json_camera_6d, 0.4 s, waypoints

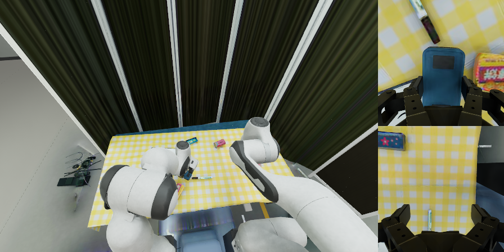R 293 199 843, 5 66 75, 9 74 -66, 85. L -32 324 1053, 0 68 73, -42 67 -61, 50. Camera 1071, -2 -66 -75
{"right": {"position": [0.293, 0.199, 0.843], "rotation": [0.995, -0.100, 0.028, 0.094, 0.745, -0.661], "gripper": 0.085}, "left": {"position": [-0.032, 0.324, 1.053], "rotation": [0.906, 0.310, -0.290, -0.424, 0.666, -0.613], "gripper": 0.050}}

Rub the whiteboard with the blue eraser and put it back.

{"right": {"position": [0.293, 0.199, 0.843], "rotation": [0.995, -0.100, 0.028, 0.094, 0.745, -0.661], "gripper": 0.085}, "left": {"position": [-0.005, 0.353, 1.025], "rotation": [0.830, 0.410, -0.378, -0.557, 0.629, -0.542], "gripper": 0.012}}
